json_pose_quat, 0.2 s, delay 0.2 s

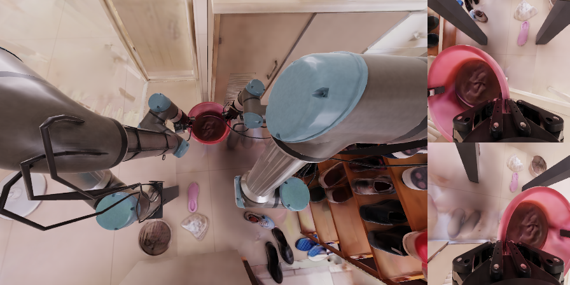R 413 -145 523, -3 27 -96, -10 96 27, 7. L 389 84 525, 3 -27 -96, -10 96 -27, 7. Camera 77 -2 1320, 24 -6 -97, -9 -100 4
{"right": {"position": [0.413, -0.145, 0.523], "rotation": [0.010, 0.050, -0.989, -0.138], "gripper": 0.007}, "left": {"position": [0.389, 0.084, 0.525], "rotation": [0.008, -0.051, 0.989, -0.137], "gripper": 0.007}}

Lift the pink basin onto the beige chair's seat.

{"right": {"position": [0.427, -0.117, 0.522], "rotation": [0.007, 0.029, -0.990, -0.138], "gripper": 0.000}, "left": {"position": [0.413, 0.112, 0.524], "rotation": [0.005, -0.031, 0.990, -0.138], "gripper": 0.000}}
